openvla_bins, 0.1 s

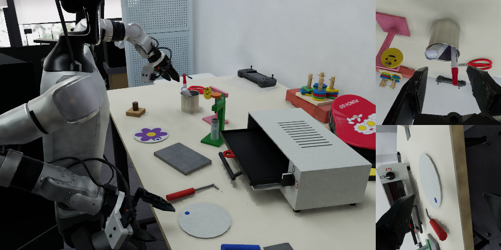R -56 208 732, 88 40 24, -46 81 36, 82. L -54 -165 1245, 51 60 62, -65 -21 73, 49. Camera 510, 0 -91 -42

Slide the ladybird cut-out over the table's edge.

135 129 133 128 122 138 255 131 129 125 116 122 123 154
